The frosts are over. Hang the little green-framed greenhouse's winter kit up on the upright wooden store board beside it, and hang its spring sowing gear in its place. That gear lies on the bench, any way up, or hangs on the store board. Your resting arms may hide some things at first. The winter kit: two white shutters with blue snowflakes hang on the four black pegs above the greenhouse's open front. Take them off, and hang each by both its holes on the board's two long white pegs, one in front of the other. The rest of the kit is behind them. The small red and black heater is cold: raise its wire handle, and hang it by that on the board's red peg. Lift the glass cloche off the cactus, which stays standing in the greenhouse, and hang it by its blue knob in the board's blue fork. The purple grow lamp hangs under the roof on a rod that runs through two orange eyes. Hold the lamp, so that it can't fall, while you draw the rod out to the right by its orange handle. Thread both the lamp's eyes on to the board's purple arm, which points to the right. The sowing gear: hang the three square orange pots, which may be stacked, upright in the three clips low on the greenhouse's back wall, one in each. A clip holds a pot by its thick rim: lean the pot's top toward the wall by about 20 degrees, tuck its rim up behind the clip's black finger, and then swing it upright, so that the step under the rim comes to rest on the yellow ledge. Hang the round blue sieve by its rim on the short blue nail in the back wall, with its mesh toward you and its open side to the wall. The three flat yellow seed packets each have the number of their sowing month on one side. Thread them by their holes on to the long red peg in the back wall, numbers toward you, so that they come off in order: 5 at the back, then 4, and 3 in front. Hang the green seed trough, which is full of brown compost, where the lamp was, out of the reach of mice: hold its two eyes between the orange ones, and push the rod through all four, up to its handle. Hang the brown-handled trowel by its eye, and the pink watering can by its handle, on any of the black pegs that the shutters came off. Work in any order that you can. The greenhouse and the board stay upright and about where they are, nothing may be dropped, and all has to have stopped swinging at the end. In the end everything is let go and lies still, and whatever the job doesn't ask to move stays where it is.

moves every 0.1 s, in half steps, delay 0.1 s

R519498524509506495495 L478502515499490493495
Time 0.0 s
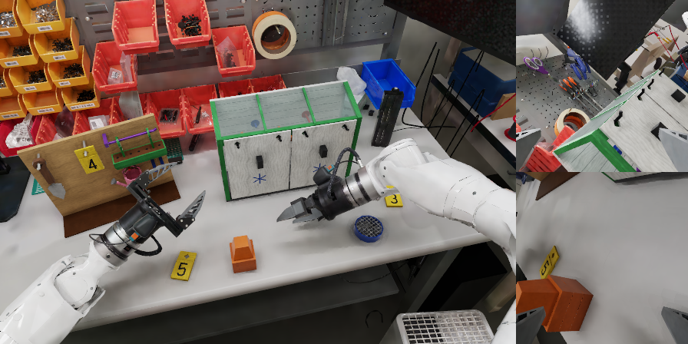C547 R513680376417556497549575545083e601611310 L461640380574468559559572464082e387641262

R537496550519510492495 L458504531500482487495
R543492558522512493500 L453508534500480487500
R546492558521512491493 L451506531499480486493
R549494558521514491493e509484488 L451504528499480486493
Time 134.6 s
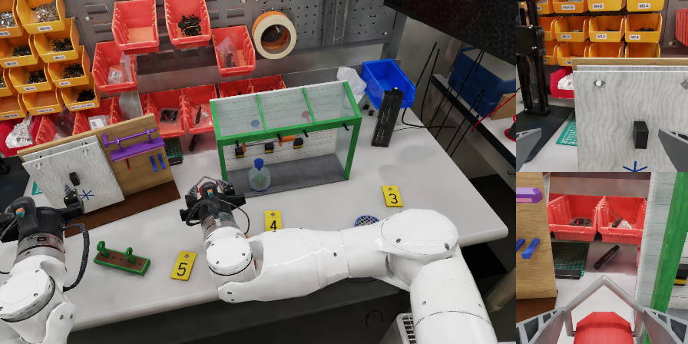C547 R464666397472526592596498529054e562630326 L383643374460516590592500540082e400661235

R418494496498492501490
R445494498
R445494498500496500490
R434496504500494500490
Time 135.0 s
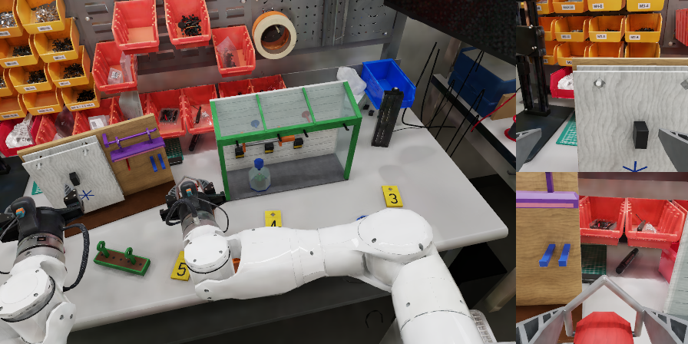C547 R452665397469526591595498532054e552631327 L383643374460516590592500540082e400661235

R418496503498492501490
R447496501
R447496501500496500490
R434498506500494500490
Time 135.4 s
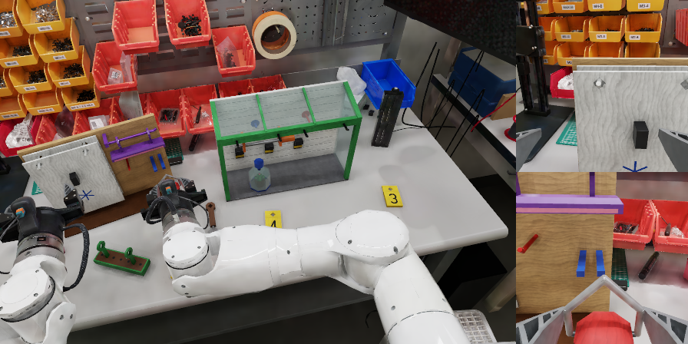C547 R441665398466526590593498536054e543631326 L383643374460516590592500540082e400661235

R425496505498494501490
R448496502
R456496502498496501490
R458500505
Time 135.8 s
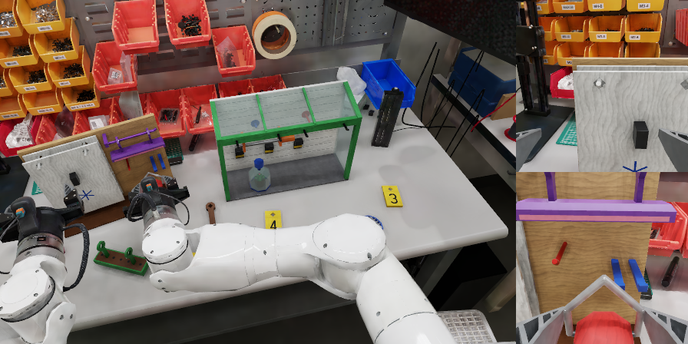C547 R430665399463527589592499538054e534631324 L383643374460516590592500540082e400661235

R461498505500496500490
R466498502
R473498501
R477500500
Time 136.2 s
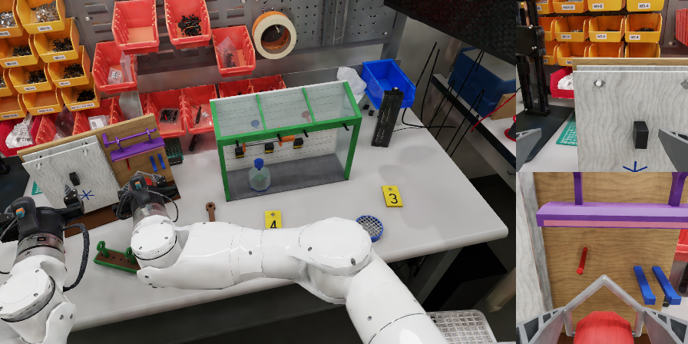C547 R423664401462526588592499540054e529630323 L383643374460516590592500540082e400661235

R480500500498498501490
R482500499
R483500501
R482500499
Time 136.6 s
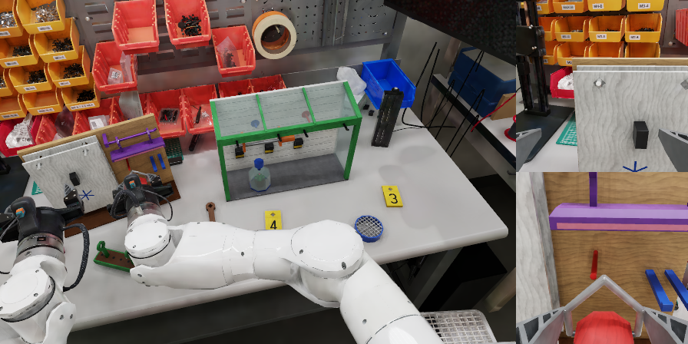C547 R420664401461526588591499541054e526630321 L383643374460516590592500540082e400661235

R486498498
R493498498
R496498498
hold
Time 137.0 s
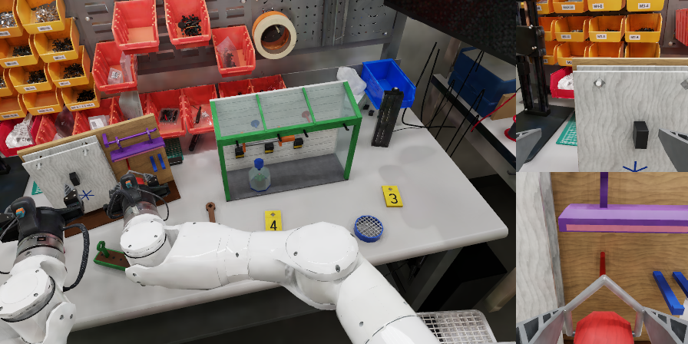C547 R418665401461527588591499541054e524630321 L383643374460516590591500540082e400661235

hold
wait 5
R498500507498500501490
R496502511494502502490
R496502511494504502490
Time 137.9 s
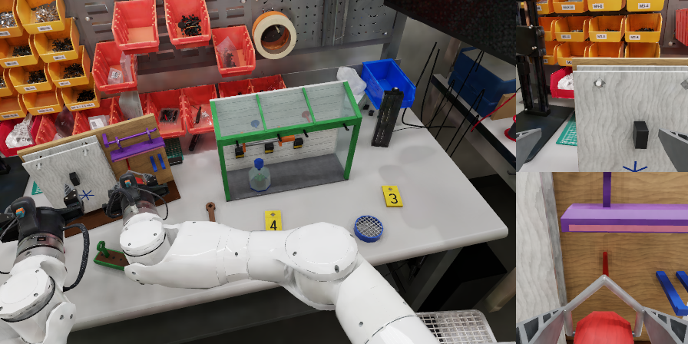C547 R418665402461528588591500541054e523630320 L383643374460516590591500540082e400661235

R493500511
R493500511
R496502514
R496502511
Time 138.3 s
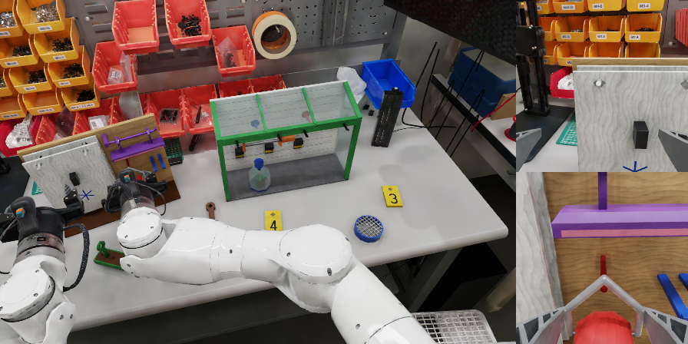C547 R417665404462529588592502540054e521630319 L383643374460516590591500540082e400661235

R495502509
R493504511
R494504512
R494506512
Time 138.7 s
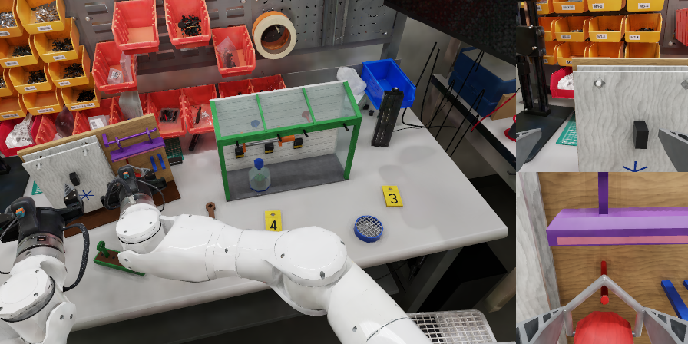C547 R415665407462529588592502540054e518630318 L383643374460516590591500540082e400661235

R494506512
R495506509
R498506504
R500506500
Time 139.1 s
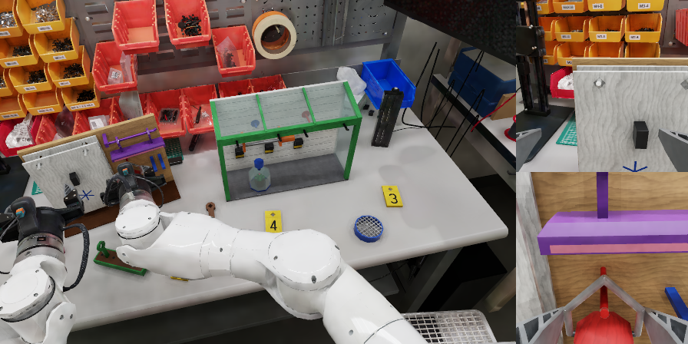C547 R414665409462529588592502540054e516630317 L383643374460516590591500540082e400661235

R500506500
R500504500
R500504497
hold
